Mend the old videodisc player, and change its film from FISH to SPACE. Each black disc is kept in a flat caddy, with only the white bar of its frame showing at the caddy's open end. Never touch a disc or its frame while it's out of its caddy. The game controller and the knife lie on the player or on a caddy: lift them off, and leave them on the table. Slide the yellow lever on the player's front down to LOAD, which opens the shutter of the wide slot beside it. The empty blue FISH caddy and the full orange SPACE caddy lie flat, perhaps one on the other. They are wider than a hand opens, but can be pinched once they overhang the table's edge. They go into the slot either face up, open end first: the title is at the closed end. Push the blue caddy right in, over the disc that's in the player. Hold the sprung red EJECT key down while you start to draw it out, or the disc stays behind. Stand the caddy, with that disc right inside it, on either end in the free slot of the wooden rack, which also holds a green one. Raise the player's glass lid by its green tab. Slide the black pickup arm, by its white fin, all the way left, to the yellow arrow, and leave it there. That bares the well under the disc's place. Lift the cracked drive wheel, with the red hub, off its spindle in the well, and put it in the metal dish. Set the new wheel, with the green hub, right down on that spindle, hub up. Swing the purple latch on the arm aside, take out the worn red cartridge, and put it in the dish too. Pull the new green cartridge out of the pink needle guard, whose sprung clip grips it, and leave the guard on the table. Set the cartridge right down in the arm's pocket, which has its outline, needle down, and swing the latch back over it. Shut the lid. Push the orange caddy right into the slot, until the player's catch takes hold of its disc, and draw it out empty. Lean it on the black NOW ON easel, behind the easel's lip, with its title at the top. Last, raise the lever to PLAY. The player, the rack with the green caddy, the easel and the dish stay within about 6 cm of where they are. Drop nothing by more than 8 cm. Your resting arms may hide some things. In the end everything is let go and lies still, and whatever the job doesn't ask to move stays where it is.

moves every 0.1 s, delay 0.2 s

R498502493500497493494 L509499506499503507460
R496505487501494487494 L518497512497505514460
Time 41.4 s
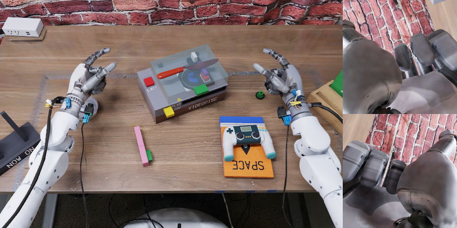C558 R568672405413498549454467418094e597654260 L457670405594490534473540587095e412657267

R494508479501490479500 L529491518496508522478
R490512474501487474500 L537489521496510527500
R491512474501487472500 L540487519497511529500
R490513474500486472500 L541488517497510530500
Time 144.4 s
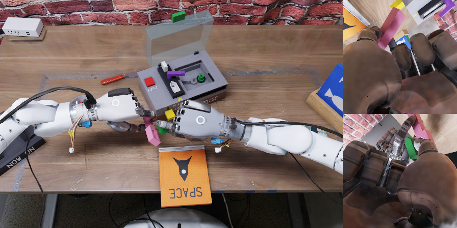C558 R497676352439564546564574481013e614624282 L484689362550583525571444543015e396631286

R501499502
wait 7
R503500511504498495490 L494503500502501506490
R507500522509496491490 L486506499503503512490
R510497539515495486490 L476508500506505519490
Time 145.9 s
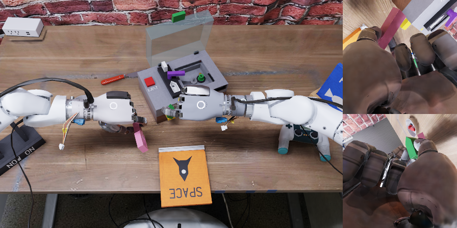C558 R502677370450566557582557507013e608618293 L472696362523592532589467531015e392624286

R505500550519493479490 L471526497508507524490
R504502548518493480490 L482531496505505515490
R503505547517492480490 L493533497502503507490
R502517531511495487490 L499529498
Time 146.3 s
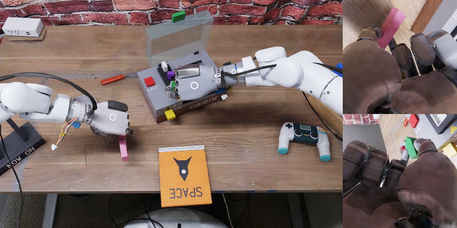C558 R504677390462561569592526529013e598611305 L460706361497591541598494521015e390621285

R502525516505499494490 L500523498
R505523503501500497490 L500515500
R502512498 L500512499
R500502499 L500507499
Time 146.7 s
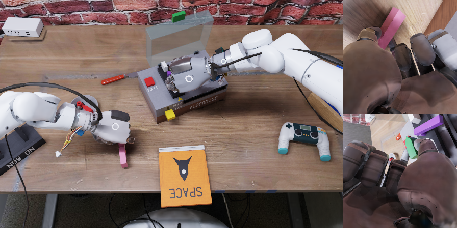C558 R505683398466558574593511535013e591609310 L460715361495591541598496520015e391623286

R500502499 L500504500
R499502499
R499502499
hold
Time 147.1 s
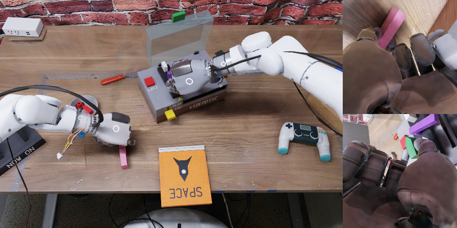C558 R505683398466558574593511535013e590610310 L460716361496591541598496520015e392624286

hold
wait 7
R500508500498499499490
R500516501497497498490
R501517501497498498490
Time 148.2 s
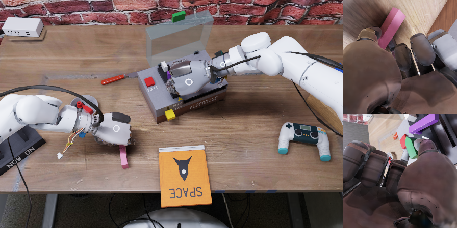C558 R504685398465559573593510536013e589610311 L460716361496591541598495520015e392624286

R503514502
R502510501
R500509499
R500508499
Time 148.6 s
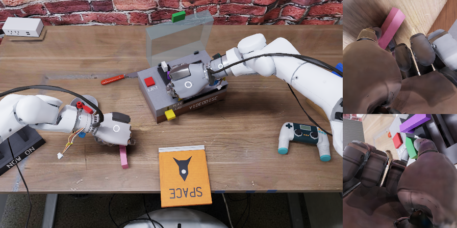C558 R504691398465561571592509537013e584612312 L460716361496591541598496520015e392624286

R501509499
R501506499
R501503499
R501503498
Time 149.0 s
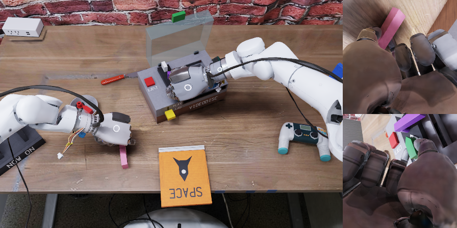C558 R504693399465561571592510537013e583613312 L460716361496591541598496520015e392624286

R501503498
R501503498
R501503498
R501502499
R501502499
R501502499
R501502499
R501502499
R501502499
R501502499
R501501500500500500526 L501500500500500500528
R500500500500500500526 L502499500500500500528
R500500500500500500519 L502499500500500500520
R504504501 L503498499
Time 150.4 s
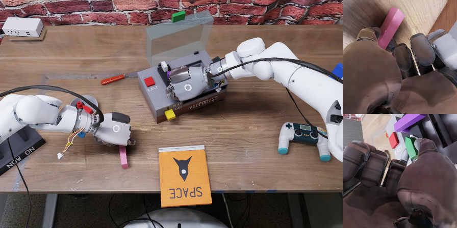C558 R503691398464560571592511538031e583613312 L460717361495591542598496520035e392624286

R506494498 L502498499
R508482494 L502498499
R507470489497503505500 L502498499
R499459489496506512500 L502498499
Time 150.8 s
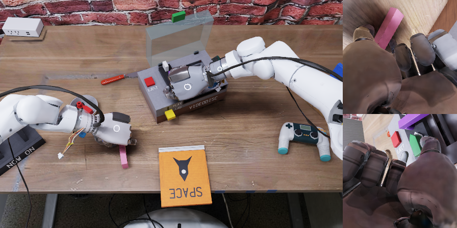C558 R506691397466562571593509536033e587613311 L460717361495591542598496520037e392624286

R497467491494512519500 L502498499
R496479490492515523500 L502499500
R496493489489517524500 L502499501
R495498491489517525500 L502499501
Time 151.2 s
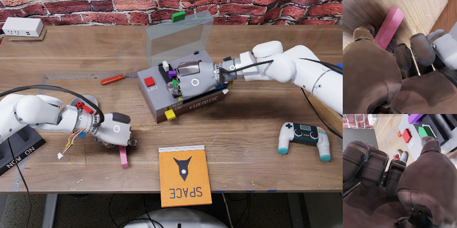C558 R507681392463561570592534519033e598615304 L460717361495591541598497520037e392624286

R496501492488518524500 L501485501
R498504491487518523500 L500472500
R499503491487518523500 L503458509502499500500
R499504491487518523500 L507451515503497500500
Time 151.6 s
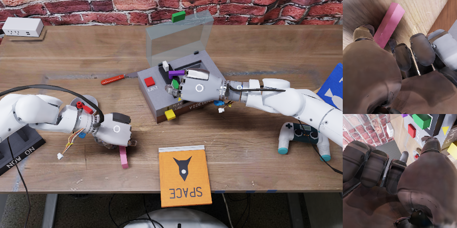C558 R505684387460561568577563488033e603626293 L460713359495592540598496520037e391623286

R501505490486518522500 L519452527505494501500
R502505489486518522500 L527457537507491503500
R504504488485518522500 L537463543507489503500
R504505487485518521500 L538467545506488504500
